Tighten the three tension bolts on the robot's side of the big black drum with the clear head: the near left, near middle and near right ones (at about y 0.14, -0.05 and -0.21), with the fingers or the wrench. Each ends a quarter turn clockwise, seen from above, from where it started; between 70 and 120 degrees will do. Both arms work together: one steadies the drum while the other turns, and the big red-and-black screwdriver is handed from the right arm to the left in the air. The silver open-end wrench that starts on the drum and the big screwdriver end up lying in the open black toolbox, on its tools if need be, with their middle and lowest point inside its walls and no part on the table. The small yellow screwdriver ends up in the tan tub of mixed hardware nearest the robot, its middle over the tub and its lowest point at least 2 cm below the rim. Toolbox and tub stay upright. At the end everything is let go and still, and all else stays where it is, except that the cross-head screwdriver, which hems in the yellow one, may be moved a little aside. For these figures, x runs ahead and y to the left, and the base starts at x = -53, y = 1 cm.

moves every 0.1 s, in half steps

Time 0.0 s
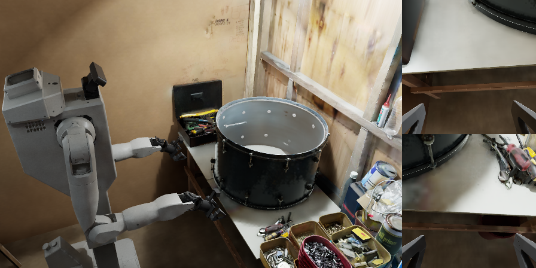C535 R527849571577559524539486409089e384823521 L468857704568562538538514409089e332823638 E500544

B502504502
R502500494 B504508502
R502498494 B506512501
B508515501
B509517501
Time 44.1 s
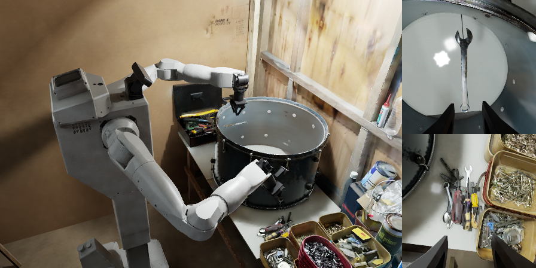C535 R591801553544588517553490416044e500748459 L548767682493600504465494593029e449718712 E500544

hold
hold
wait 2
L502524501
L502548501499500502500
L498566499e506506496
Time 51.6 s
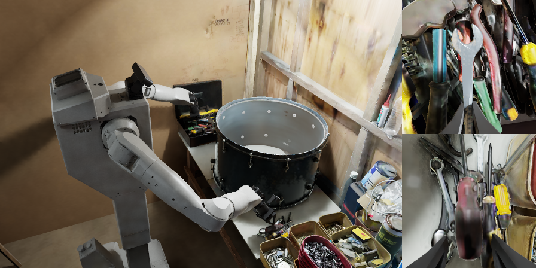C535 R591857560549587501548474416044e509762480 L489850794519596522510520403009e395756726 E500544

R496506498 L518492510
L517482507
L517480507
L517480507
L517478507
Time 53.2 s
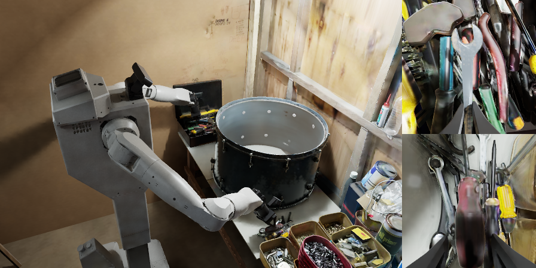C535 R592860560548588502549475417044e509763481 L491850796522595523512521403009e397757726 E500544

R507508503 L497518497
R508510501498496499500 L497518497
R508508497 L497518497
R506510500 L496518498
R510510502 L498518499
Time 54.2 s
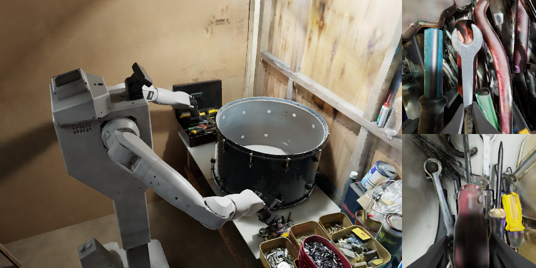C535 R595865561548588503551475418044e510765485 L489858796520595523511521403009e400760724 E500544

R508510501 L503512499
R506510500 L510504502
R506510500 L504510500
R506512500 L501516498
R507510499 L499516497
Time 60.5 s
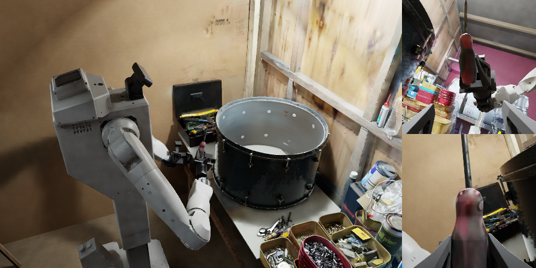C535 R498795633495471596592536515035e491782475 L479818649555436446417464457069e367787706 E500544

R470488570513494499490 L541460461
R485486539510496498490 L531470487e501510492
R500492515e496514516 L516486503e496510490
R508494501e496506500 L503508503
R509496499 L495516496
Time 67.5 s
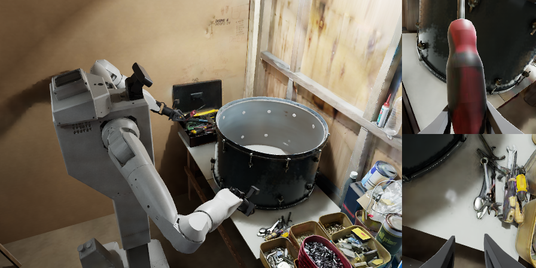C535 R565835559548580535564495424029e488755451 L473812742592529472480472406034e347726727 E500544

R560538501471516503500 L506532578520486524490
R578554481455524505500 L517558588524482536490
R601568471442530504500e556580613 L529560625532476542490
R583564498459522504500e553566607 L543534635534474532490
R548546509477512503500e539536573 L533512581519484517490
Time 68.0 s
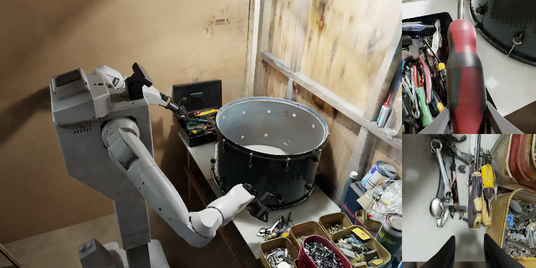C535 R582847554549587498550470419029e497767467 L476825768580560498502494400034e349737727 E500544

R549544503484508502500e533520560 L529518564515488515490
R530522500493504501500 L518522549513490516490
R533526494 L526520572518484519490
R517516501 L525512548513488514490
R524528495e516492518 L529514560517486516490
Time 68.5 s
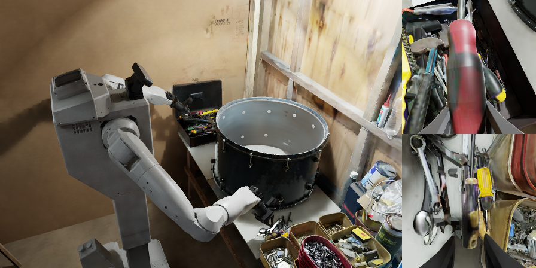C535 R588855553548587492548466419029e502770476 L479832782568572515512509401034e355750725 E500544

R513522501e519486512 L523518549513490514490e537556490
R524522504 L531530550508492506490e547566485
R537526505 L536546543
R525524502 L537558535
R505510504 L541554526
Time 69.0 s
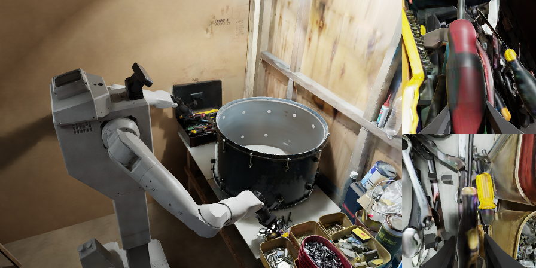C535 R593861552548587492548466419029e504770480 L484844793562575521516515402034e366764722 E500544

R497500507e509488504 L531524515
R498500506e508488501 L519500506
R505494504 L509492499
R508490506 L502488510
R502498501 L500488511
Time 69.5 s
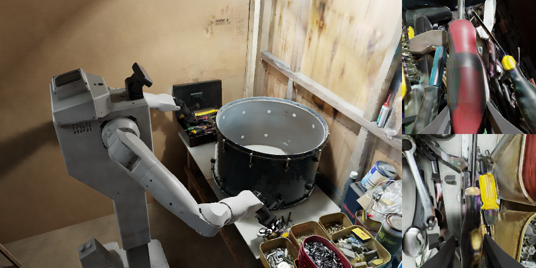C535 R593861553548587492548466419029e505769480 L488848791563575520515513402034e372769720 E500544

R496504498 L501488509
R496504498 L501490507
L502494505
hold
hold
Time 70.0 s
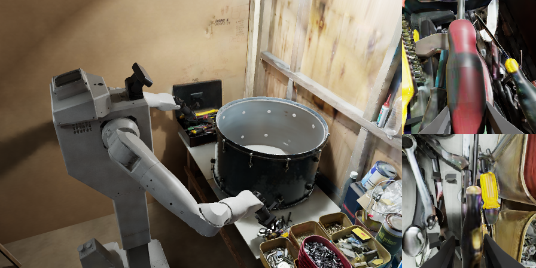C535 R593862553548587492549466419029e505769480 L488846793564574520515514402034e372768720 E500544

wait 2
R504504500 L500508500
R511506500500502500500 L497514501
R511506500 L498514499
R511506500 L499514497
R512506503500502500500e513492514 L502516496
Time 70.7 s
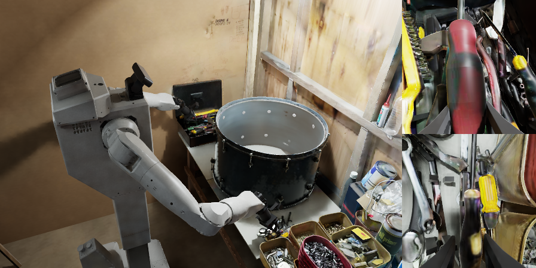C535 R594863552548587492548466419029e506769481 L487847795564574522517514402034e372769720 E500544

R511506500e516488513 L502516496
R514500502498504499500 L502516494497504501490
R517498505 L502518496
R514502504 L503514499
R510508502 L502514496
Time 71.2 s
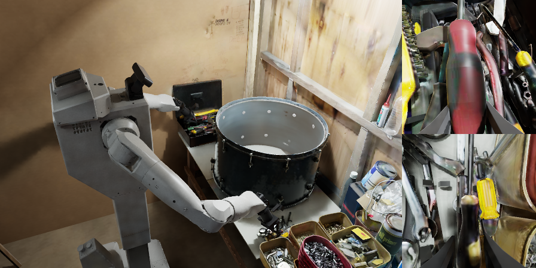C535 R596865552548587490547465419029e508768484 L487850795564574520516514402034e374770720 E500544

R509510499 L502516496
R508508501e511490509 L500516496
R508508501e511490511 L501516494
R512504503 L502518494
R514500504 L502516496
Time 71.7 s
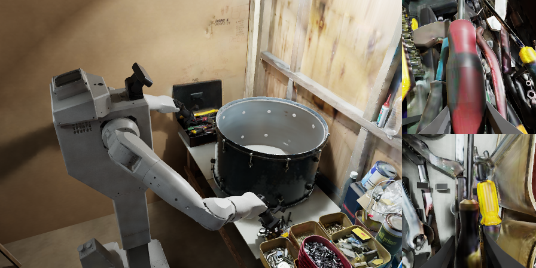C535 R598868552547587490547465419029e509768486 L487853796564574521516514402034e375772719 E500544

R506508501 L502516494
R506512501 L502516494
R506510501 L502514496
R506512501 L501516494
R506512501 L502518494
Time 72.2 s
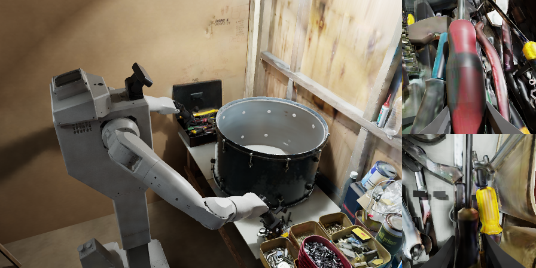C535 R600869552548587490546466418029e510768488 L487856796564574521516514402034e377773718 E500544

R504512500 L502516494
R503506499 L503516493
L503516493
L502516494
L501516494
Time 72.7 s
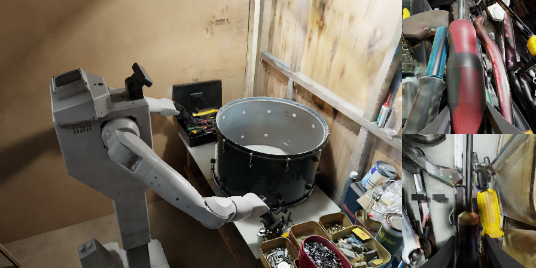C535 R600870552548587490546466418029e510769489 L487859796564574521516514402034e378775717 E500544

L501518494
L501518494
R500500500 L500500500500500500490
L500500500
L498504499
L497508497
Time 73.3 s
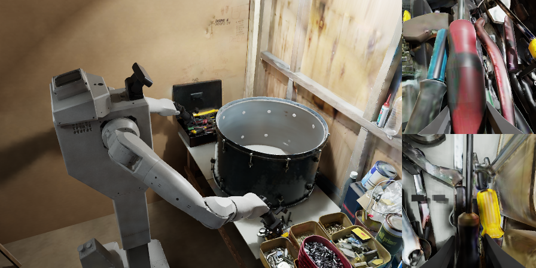C535 R601870552548587490546466418029e510769489 L488859796565573520516513402034e379775717 E500544

R500500500500500500471 L499504497500500500518
R500500500500500500471 L499504497500500500518
R500500500500500500479 L499504497499500502515
R500500500500500500479 L495506502
R500500500500500500479 L492506503
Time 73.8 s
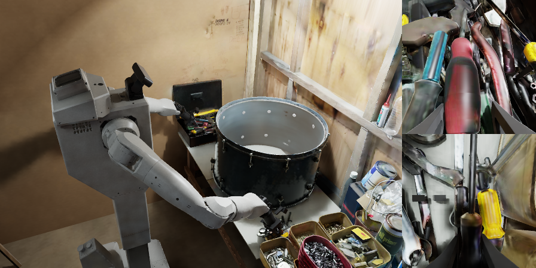C535 R601870553548587491546466418022e510769489 L488859795566573519515513402048e379775717 E500544

L494506504
L495506502
L497504503
L495504502
L494504504
L494504504
R500484500 L490482502
R500468500 L483464499
R498462506 L481454490
R501462507 L476444494
R507472520 L471442486
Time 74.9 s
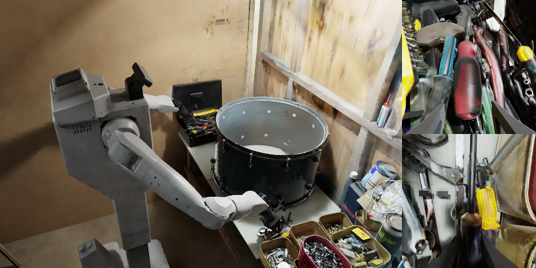C535 R600866553548587490547465419022e510767487 L485850795565573522517514402049e371769720 E500544

R501482533 L466444473
R496494540 L455452462
R494498534e512492518 L461470468
R494500534e514492519 L460472466
R507490520 L471474470
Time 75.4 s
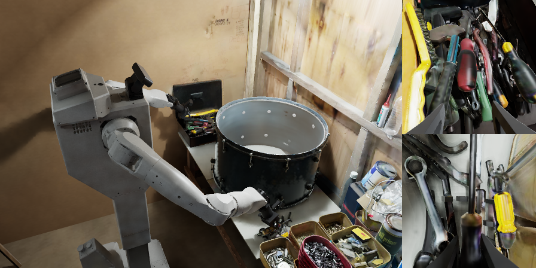C535 R597866560546588490548466419022e512767491 L477839790565573522517515403049e357756723 E500544

R509494515 L470472459497506501500
R506496507 L470474463
R502504510 L461468464
R501504509 L468468467
R499510506 L467466464
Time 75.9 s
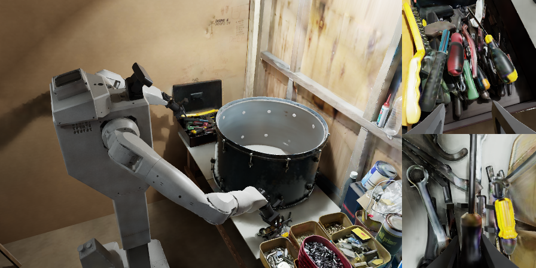C535 R599866561547588490546465418022e513767493 L469832783565573522517514402049e350740726 E500544

R500508504 L469468465
R501512503 L468468463
R500508504 L467468464
R498512506 L466468462
R498518506 L467466464
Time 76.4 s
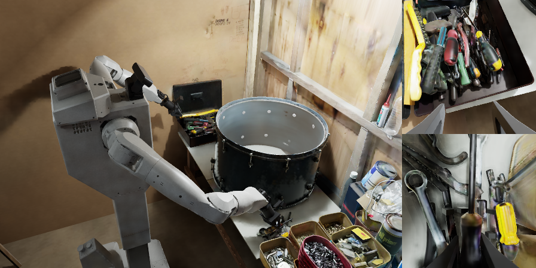C535 R600867561548587490546465418022e513768494 L461824776565573521516514402049e348718728 E500544

R498514504500500500519 L482476477
R496510500500500500519 L497488488e510468502
R494508498500500500516 L506494492e508486501
R496504500 L495510487
L495510487
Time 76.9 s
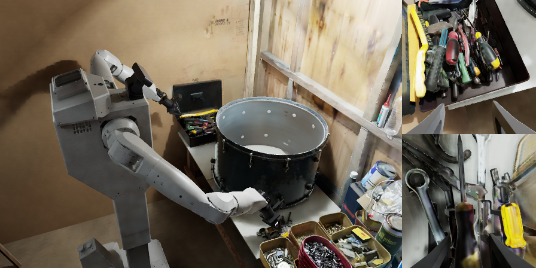C535 R600869562548587490546465418039e512769495 L460821775565573522515516402049e349710728 E500544

L501504487
L503500493
L503500493
L502500496
R498480499
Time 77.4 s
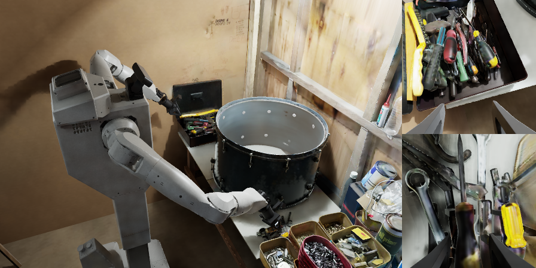C535 R600869562549587490546465418039e512769494 L460822774565573521515515402049e349710728 E500544

R496462500
R495452502
R498450495
R507452490500500500489
R505460487499496502489
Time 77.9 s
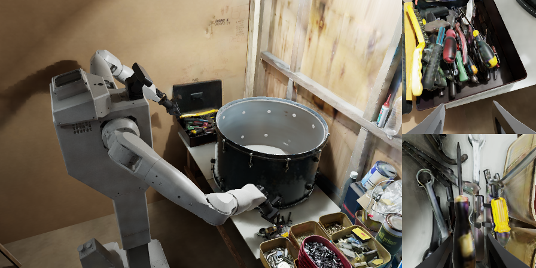C535 R598860562548587490547465419031e513765490 L459822774565573521515515402049e349710728 E500544

R510480472495492502494
R516492463491488501500
R521502457490488498500
R521504455489488500500
R524514464494494499500
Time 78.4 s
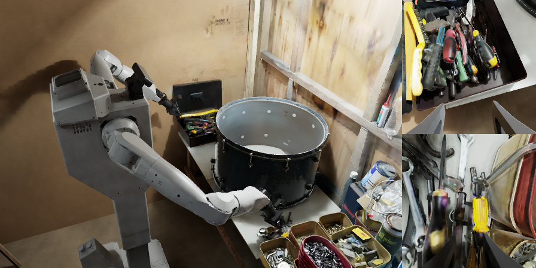C535 R601860554549587490555460427027e513762487 L459822774565573521515515402049e349710728 E500544

R526524474
R519516491
R507506503
R497500512
R499498508
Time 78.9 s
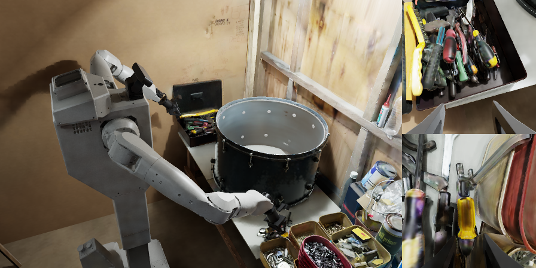C535 R605863550549586488554459427027e513762488 L459822774565573521515515402049e349710728 E500544

R500498504
R500498504
R498500504
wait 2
R499506502
R500512500
R503510499
R506512496
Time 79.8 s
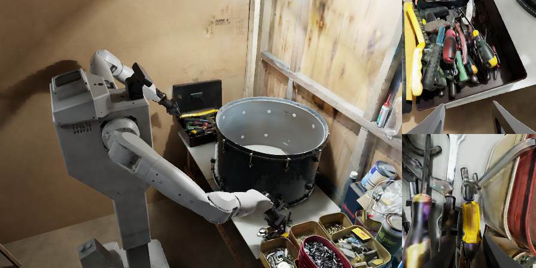C535 R605863552549586490555460427027e513763489 L459822774565573521515515402049e349710728 E500544

R507514494
R505514493
R504514495e493518506
R507514494e493518506
R502518490
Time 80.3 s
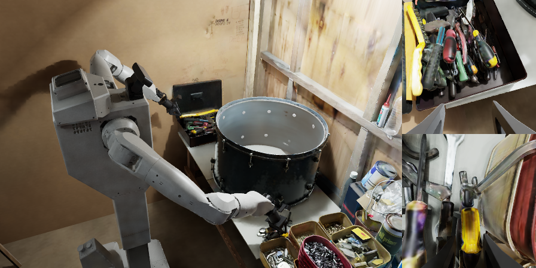C535 R607866552550586490555460426027e513765491 L459822774565573521515515402049e349710728 E500544

R499520491
R507512494
R507512494
R507514494
R500500500
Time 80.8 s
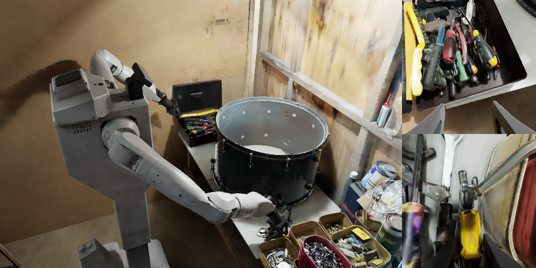C535 R608868552550586490555460427027e513766493 L459822774565573521515515402049e349710728 E500544

R500500500
R502502496
R502502496
hold
R501500494
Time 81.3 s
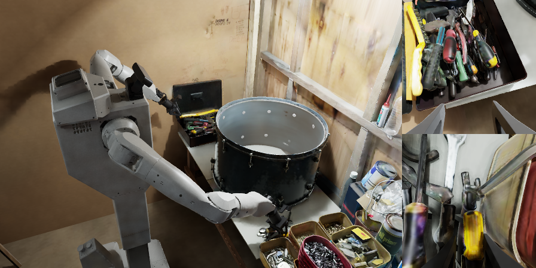C535 R608868552550586490555460427027e513766493 L459822774565573521515515402049e349710728 E500544

R501500494
R501500494
R501500492
R502500490
R503506488
R504510491
R502514490
R500500500500500500500
R500500500
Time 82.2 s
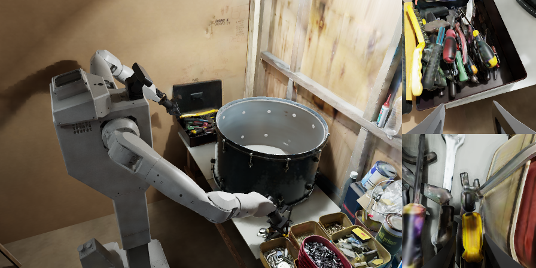C535 R609868552550586491555461426027e513766493 L459822774565573521515515402049e349710728 E500544

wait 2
R499504497
R502508496
R502510494
R503512493
R501510494
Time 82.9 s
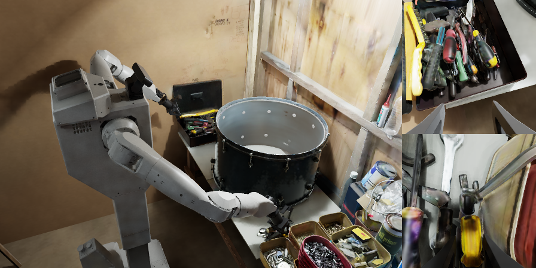C535 R610869552550586491555461426027e514767494 L459822774565573521515515402049e349710728 E500544

R499508493
R498506495
R498506495
R496506494
R496506494
R498506495
R497506497
R497504497
R496504494
R497504497
R496504498500500500473
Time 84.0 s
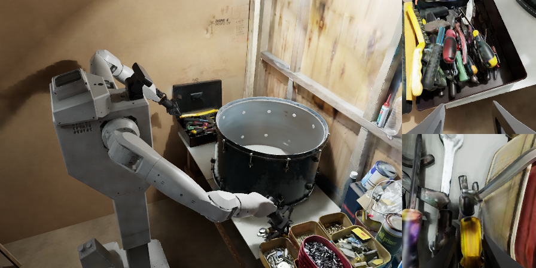C535 R610869552550586491555460427023e514767495 L459822774565573521515515402049e349710728 E500544

R498504499500500500473
R496504498501500503482
R498504499501500503482
R499504497502500501482
R499504497
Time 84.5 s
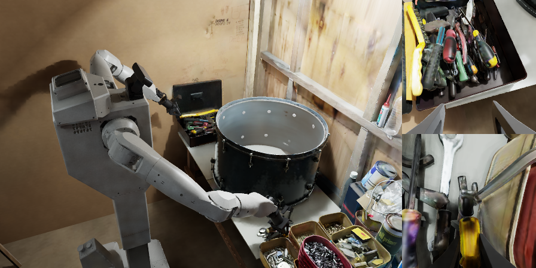C535 R611869552550586491555460427019e514767494 L459822774565573521515515402049e349710728 E500544

R497504497
R498504499
R498504499
R498504499
R498504499
R498504499
R491488501
R484474502
R481462503
R488452508
R491444507
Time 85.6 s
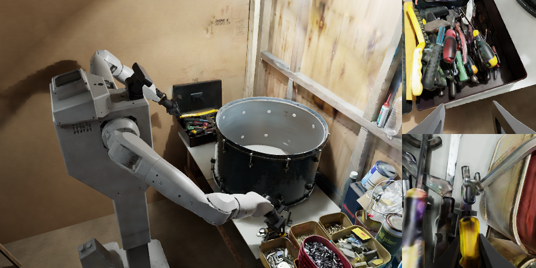C535 R604866551548587490556460428019e512764489 L459822774565573521515515402049e349710728 E500544

R494438508
R489430500507502499490
R488418493511504500490
R490410478513506501490
R491410464514506502490
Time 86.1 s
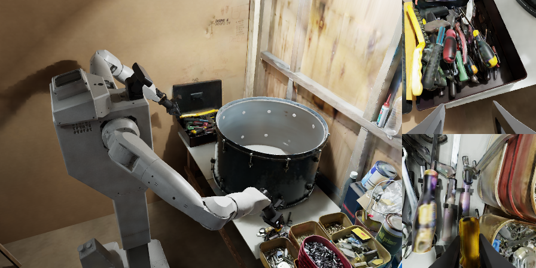C535 R597853549544590494556468424019e509758477 L459822774565573521515515402049e349710728 E500544

R497432445517508505490
R503450427518508508490
R511468413518510508490e476454440
R514474406519510506490e474456443
R522478422518510503490
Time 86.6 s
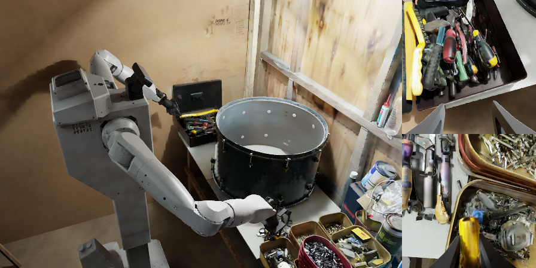C535 R594848530533594506554486417019e504749463 L459822774565573521515515402049e349710728 E500544

R528486434516510503490
R527510457509506499490
R524524480
R522536500
R517544511
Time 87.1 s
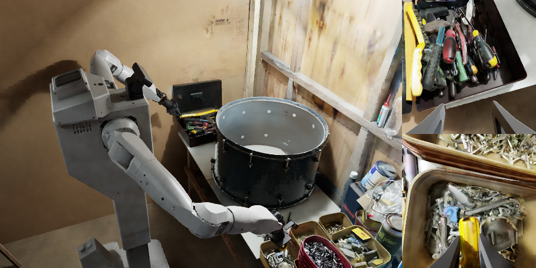C535 R598855519532594509550491414019e502750461 L460822774565573521515515402049e350710729 E500544

R516522518
R515496515
R514484513
R518478514504498495490
R518478514504498495490
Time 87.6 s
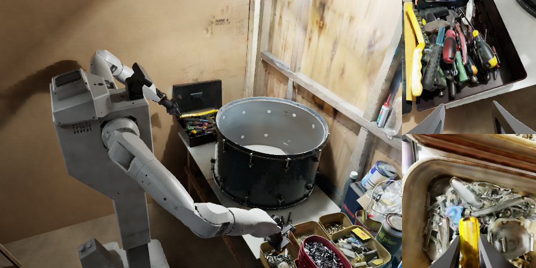C535 R597860520531595509551492414019e503752464 L460822774565573521515515402049e350710729 E500544

R517478511502500494490
R514484508
R507492503
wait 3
R501504503
R501510503
